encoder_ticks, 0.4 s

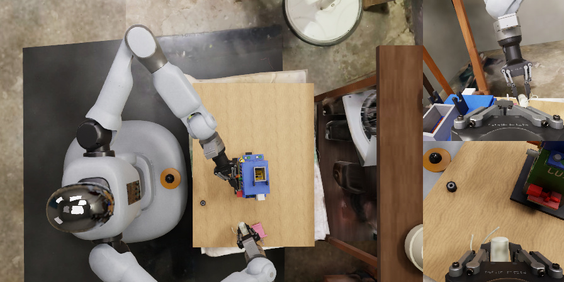R joints 58 55 -131 85 58 18 -51, 475 -221 119, -11 39 -92, 95 32 3, 27. L joints 136 34 -91 -119 -74 6 9, 460 -47 285, 35 -83 -43, -93 -26 -25, 0. Camera 343 132 1992, 2 1 -100, 99 -12 2
2714,2675,561,3011,2704,2248,1465,27,3590,2433,1018,689,1206,2115,2146,0

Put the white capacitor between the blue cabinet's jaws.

2640,2589,644,2908,2830,2338,1360,0,3590,2433,1018,689,1206,2115,2146,0
